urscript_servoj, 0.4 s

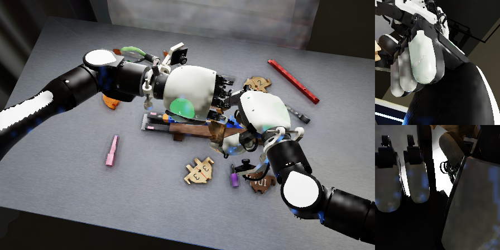R joints -25 -63 38 -109 -48 80, 418 -18 165, 14 88 -46, -99 13 -7, 69, tips 37 121 70, 40 29 81, 24 77 -1, 40 74 -13, 55 71 -26. L joints 19 -69 86 77 -70 11, 420 2 181, -19 -44 -88, -12 -88 46, 30, tips 20 -98 83, 22 -46 88, 15 -74 13, 32 -73 3, 49 -72 -7. Camera 152 16 750, 40 6 -92, 14 -99 0
servoj([-0.4295, -1.1020, 0.6701, -1.8956, -0.8366, 1.3945]) # right
rq_move(72) # right
set_thumb([0.037, 0.121, 0.070]) # right
set_index([0.040, 0.029, 0.081]) # right
set_middle([0.024, 0.077, -0.001]) # right
set_ring([0.040, 0.074, -0.013]) # right
set_little([0.055, 0.071, -0.026]) # right
servoj([0.3285, -1.2041, 1.4956, 1.3427, -1.2147, 0.1909]) # left
rq_move(175) # left
set_thumb([0.020, -0.098, 0.083]) # left
set_index([0.022, -0.046, 0.088]) # left
set_middle([0.015, -0.074, 0.013]) # left
set_ring([0.032, -0.073, 0.003]) # left
set_little([0.049, -0.072, -0.007]) # left

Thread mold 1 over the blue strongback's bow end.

rq_move(188) # right
servoj([0.3448, -1.2125, 1.4924, 1.3298, -1.2078, 0.2047]) # left
rq_move(185) # left
set_thumb([0.020, -0.099, 0.083]) # left
set_index([0.022, -0.045, 0.088]) # left
